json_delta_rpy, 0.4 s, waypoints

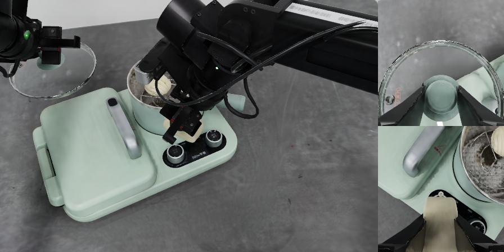R 306 -15 181, 25 31 -92, 78 -62 0, 25. L 461 195 225, 61 -14 -78, -23 -97 0, 30. Camera -41 33 620, 60 -11 -79, -18 -98 0

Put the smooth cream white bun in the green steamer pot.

{"right": {"position": {"x": 101.7, "y": -6.4, "z": 14.3}, "rotation": {"roll": 0.7, "pitch": -0.3, "yaw": -15.5}, "grip": 0.00}, "left": {"position": {"x": 0.1, "y": 0.0, "z": -0.1}, "rotation": {"roll": 0.0, "pitch": 0.1, "yaw": 0.0}, "grip": 0.00}}
